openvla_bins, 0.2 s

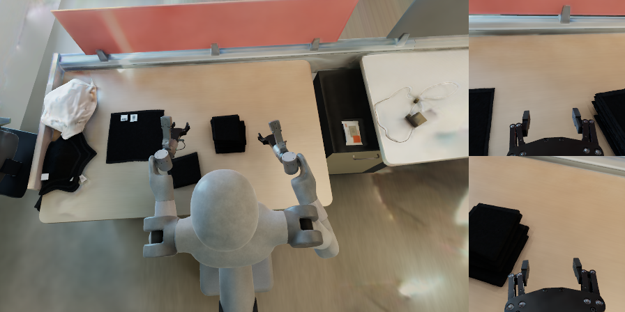R 161 -113 1219, -28 -57 77, 92 -38 5, 65. L -274 -156 1254, 12 -70 70, 99 3 -14, 64. Camera 1291, -1 -31 -95

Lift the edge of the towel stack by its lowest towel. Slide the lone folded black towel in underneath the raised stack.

108 140 141 136 131 85 199 113 154 135 89 147 120 200
